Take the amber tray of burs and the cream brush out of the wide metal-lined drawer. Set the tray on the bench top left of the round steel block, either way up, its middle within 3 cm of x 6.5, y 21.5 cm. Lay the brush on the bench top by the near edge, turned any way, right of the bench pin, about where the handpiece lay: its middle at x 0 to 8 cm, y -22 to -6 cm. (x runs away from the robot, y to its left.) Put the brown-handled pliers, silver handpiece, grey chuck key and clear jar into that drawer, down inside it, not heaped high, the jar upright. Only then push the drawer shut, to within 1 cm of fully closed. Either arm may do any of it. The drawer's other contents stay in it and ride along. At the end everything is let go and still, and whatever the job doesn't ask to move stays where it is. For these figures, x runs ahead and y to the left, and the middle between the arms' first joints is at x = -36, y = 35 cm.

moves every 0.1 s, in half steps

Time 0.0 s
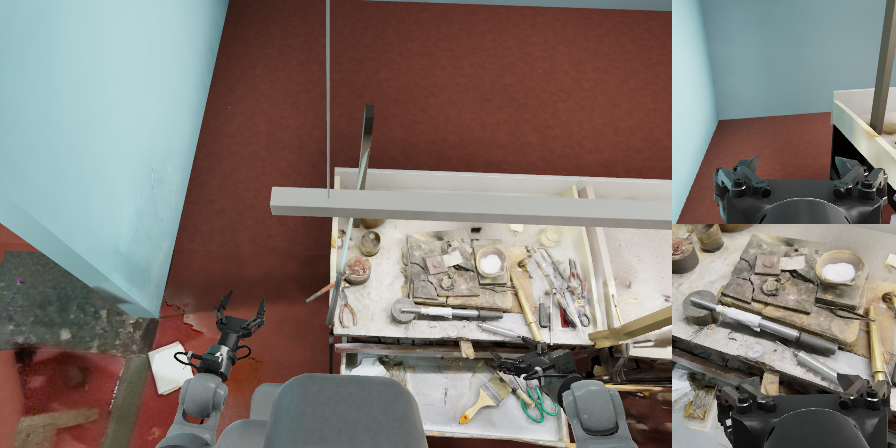C562 R607790313485583554594496533090e610701185 L440789348520528594598500479089e408768192

R486512507496506501466
R470522511492514500466
R434540525484522500476e548474573
R413554534479530503493e574452627
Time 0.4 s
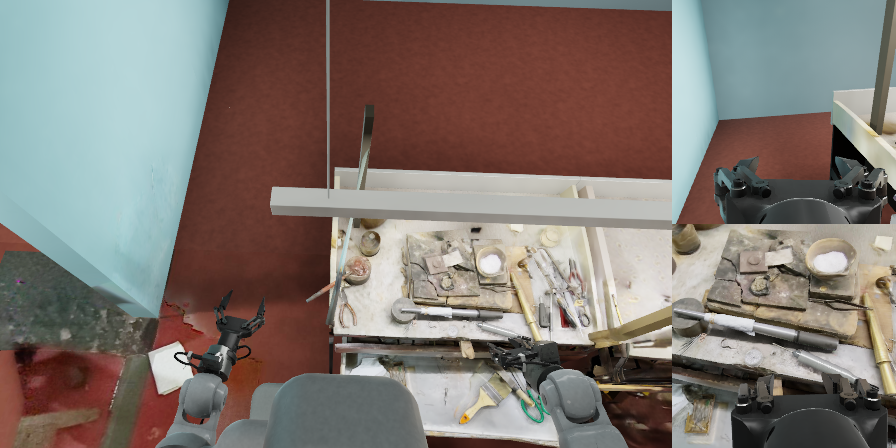C562 R602795317494586550599498516057e615701193 L440789348520528594598500479089e408768192

R397572526471528501500
R395574526471526501500e568516677
R411554526479518503500e546518649
R434536519485508503500
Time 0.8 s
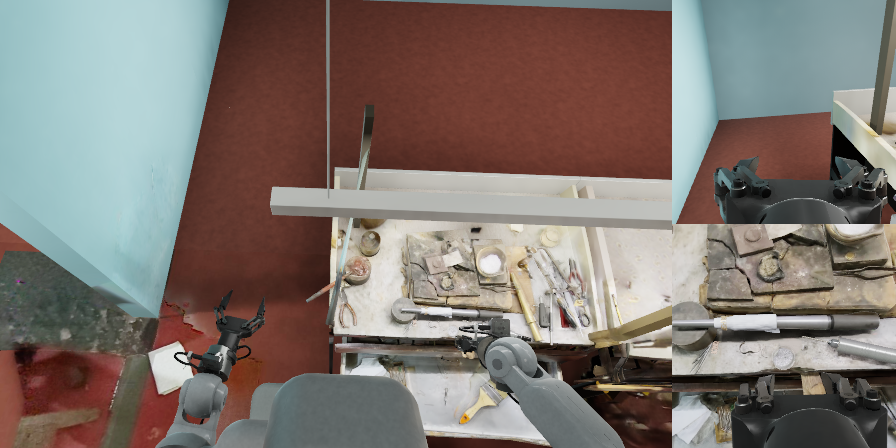C562 R586807322501594535600500497056e626700220 L440789348520528594598500479089e408768192

R473518510494504501500
R488506507
R500502500
hold
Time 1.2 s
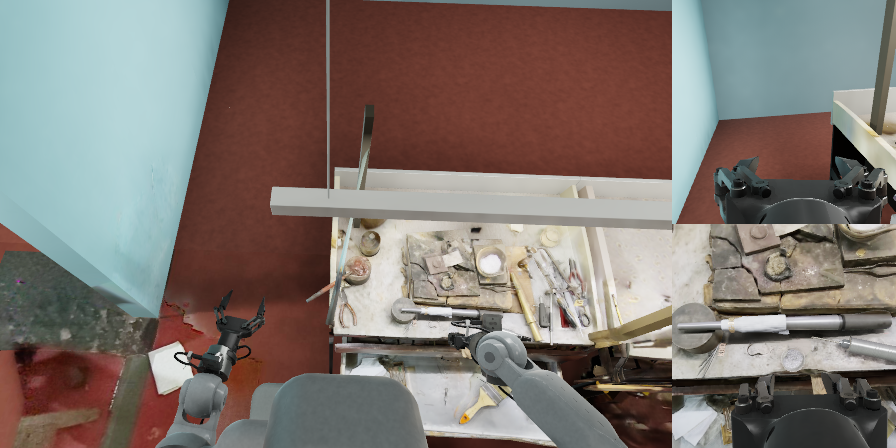C562 R584808323501594534600501496056e627701226 L440789348520528594598500479089e408768192

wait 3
R500520508
R497538520
R491558527
R491570529
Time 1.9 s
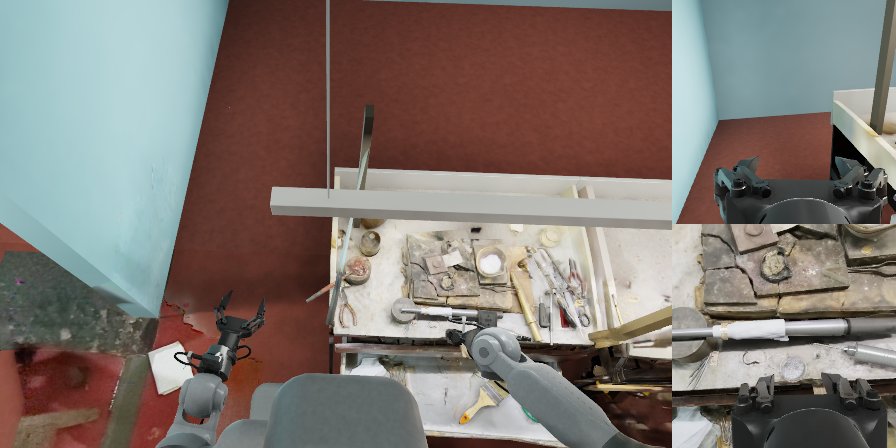C562 R584816328501594535600500495056e628702233 L440789348520528594598500479089e408768192

R493560519
R495544513
R496522507
R496508501
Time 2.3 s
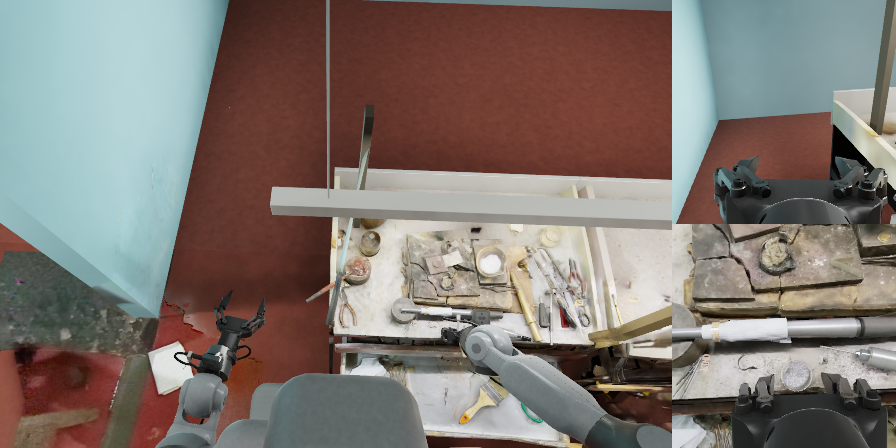C562 R583823330501594534600500496056e628704241 L440789348520528594598500479089e408768192

hold
hold
hold
R498502500500498500460
R498502500500498500460
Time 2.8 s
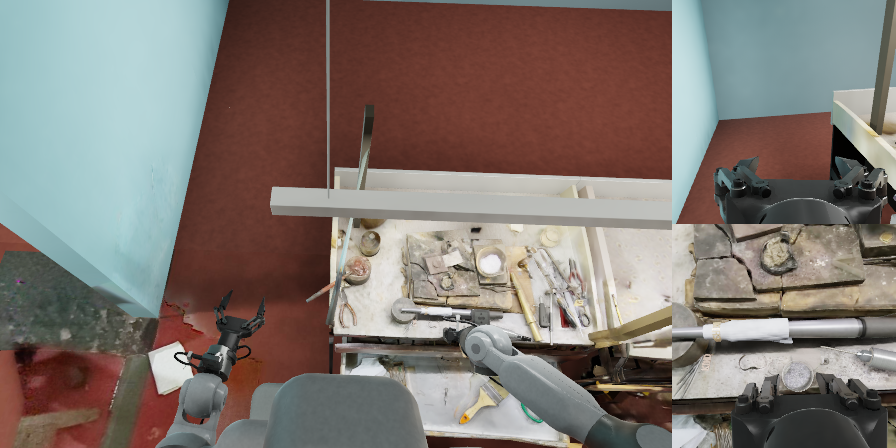C562 R583823330501594534600500497044e628704241 L440789348520528594598500479089e408768192

R500500500500500500460
R500500500500500500465
R500500500500500500465
R500500500500500500465
R499480494
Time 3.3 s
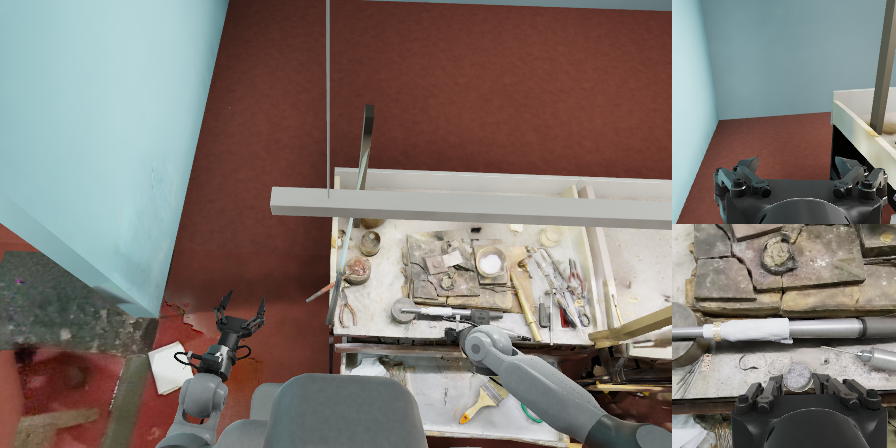C562 R583823330501594534600500497035e628704240 L440789348520528594598500479089e408768192

R499460487
R500448490
R502448492
R502468499
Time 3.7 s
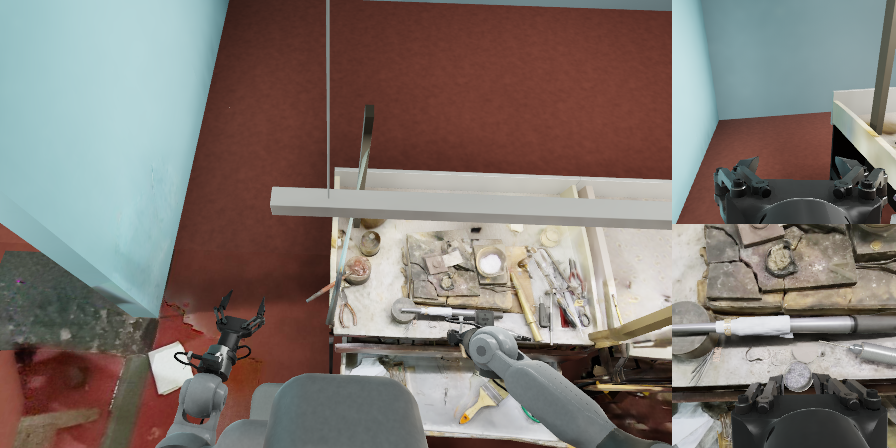C562 R583816327501594533600500497035e628703234 L440789348520528594598500479089e408768192

R503486505
R501496502
R501496502
R501496502
R501496502
R501496502
hold
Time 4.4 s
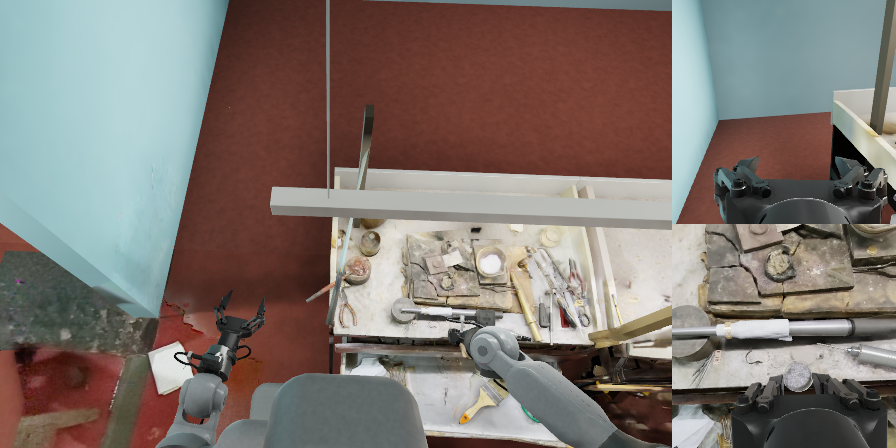C562 R583814327501594534600500497035e628702233 L440789348520528594598500479089e408768192

hold
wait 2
R498500481
R496502464
R492516430502502500490
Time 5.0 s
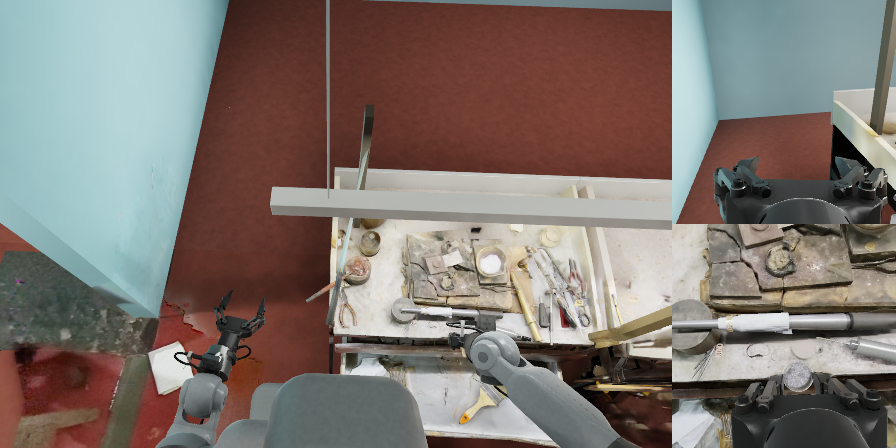C562 R583814323501593536600500497035e627701229 L440789348520528594598500479089e408768192

R490530407502504500490
R487558386500504500490
R486576388500504500490
R487596386496504501490
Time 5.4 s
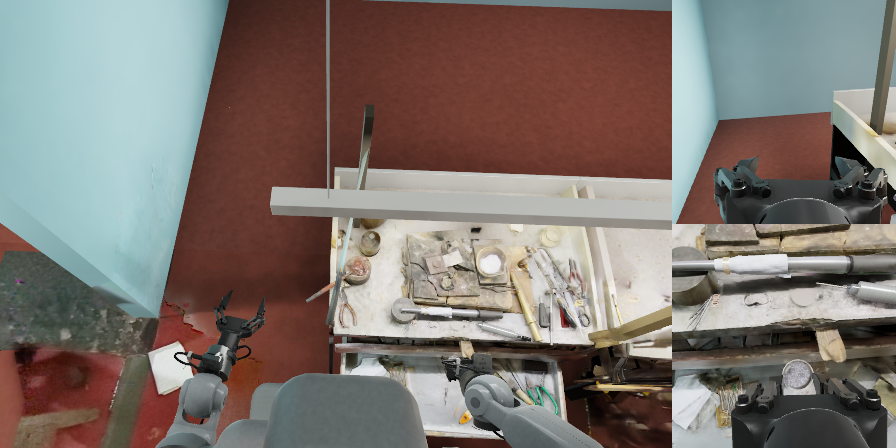C562 R581824306503592540600499493035e626698224 L440789348520528594598500479089e408768192

R488604396498504501490
R489612403
R488618405496500501490
R488618413498500501490
